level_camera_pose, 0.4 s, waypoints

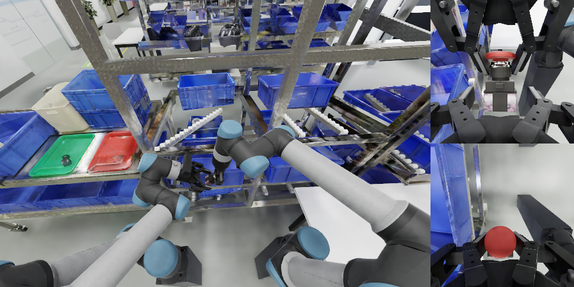R -11 640 380, -17 98 -2, 7 -1 -100, 33. L -47 664 377, 82 58 5, 6 0 -100, 72. Camera 978, -2 74 67, 100 3 0
R497660345483598498507499400033 L488666344582558505506500400072

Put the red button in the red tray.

R497660345482598498507499400000 L488666344582558505506500400044
